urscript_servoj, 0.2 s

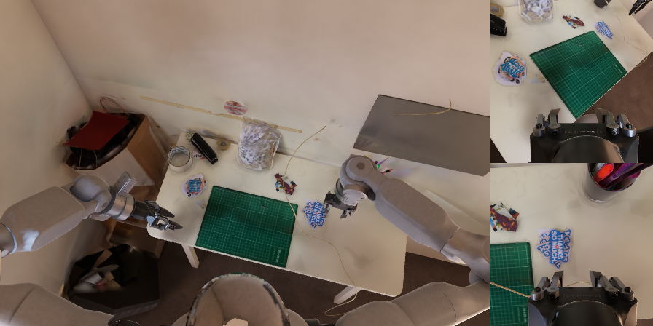R joints 9 23 -60 109 165 -29 79, 391 -306 117, 0 0 -100, -34 -94 0, 42. L joints -52 -28 126 -103 -88 21 36, 382 178 134, 0 -64 -77, -77 -49 41, 57. Camera -31 -2 1362, 44 -3 -90, -4 -100 1
servoj([0.1506, 0.4076, -1.0415, 1.8958, 2.8721, -0.5011, 1.3744]) # right
rq_move(149) # right
servoj([-0.9115, -0.4865, 2.1912, -1.7981, -1.5281, 0.3708, 0.6296]) # left
rq_move(112) # left

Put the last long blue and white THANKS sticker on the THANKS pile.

servoj([0.1577, 0.4075, -1.0419, 1.8958, 2.8730, -0.5000, 1.3748]) # right
rq_move(148) # right
rq_move(108) # left
